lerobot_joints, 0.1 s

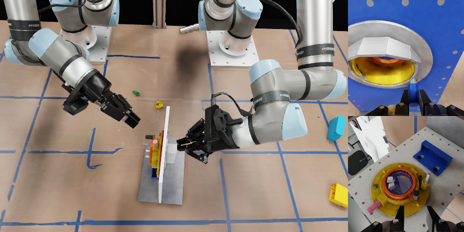R joints 87 -76 129 -193 -40 94, 554 -61 253, 52 75 -42, -69 8 -72, 31. L joints -86 -114 -96 -69 41 104, 601 71 195, -6 -77 -64, -100 9 -1, 16. Camera 850 11 814, -49 6 -87, 2 100 6
{"right_j1.pos": 87.1, "right_j2.pos": -75.5, "right_j3.pos": 128.9, "right_j4.pos": -193.0, "right_j5.pos": -39.5, "right_j6.pos": 93.9, "right_grip.pos": 35, "left_j1.pos": -86.4, "left_j2.pos": -114.1, "left_j3.pos": -96.4, "left_j4.pos": -68.8, "left_j5.pos": 40.5, "left_j6.pos": 103.7, "left_grip.pos": 18}

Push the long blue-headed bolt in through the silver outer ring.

{"right_j1.pos": 87.1, "right_j2.pos": -75.5, "right_j3.pos": 128.9, "right_j4.pos": -193.0, "right_j5.pos": -39.5, "right_j6.pos": 93.9, "right_grip.pos": 34, "left_j1.pos": -86.7, "left_j2.pos": -114.3, "left_j3.pos": -96.4, "left_j4.pos": -68.4, "left_j5.pos": 40.4, "left_j6.pos": 103.3, "left_grip.pos": 1}
